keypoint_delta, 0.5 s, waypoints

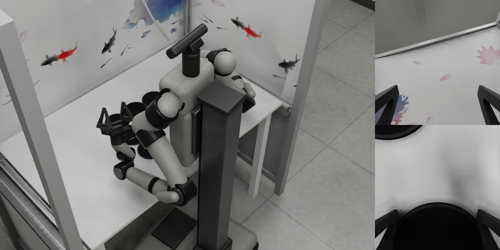R 122 1560 1794, -13 93 34, 93 0 36, 89. L -266 1214 1254, -8 -86 50, 64 34 69, 89. Base. Camera 1573, 0 72 69, 100 0 0

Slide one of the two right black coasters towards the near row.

R501502466506495527505496501 L500500500499500500499500500 B500500500
